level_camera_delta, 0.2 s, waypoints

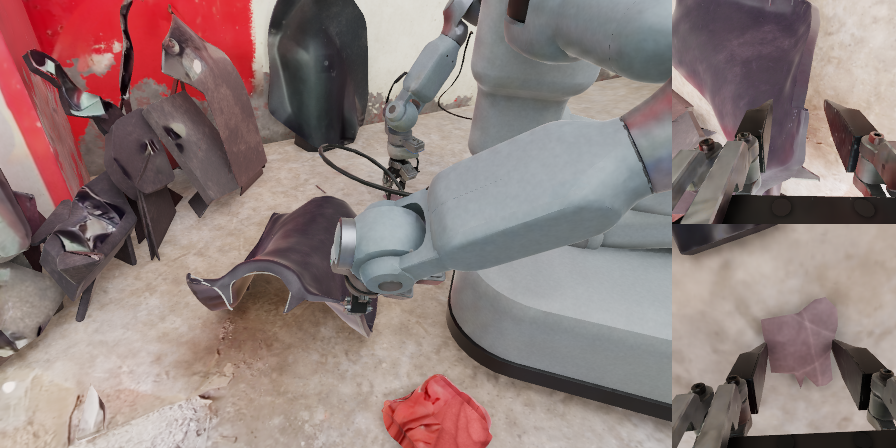R 201 834 1271, 0 100 0, -82 0 -57, 49. L 24 565 545, -12 83 55, -4 55 -84, 38. Camera 849, 0 60 80, 100 0 0

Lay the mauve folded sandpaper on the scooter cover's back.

R500500500500500500457 L509478482502500505501
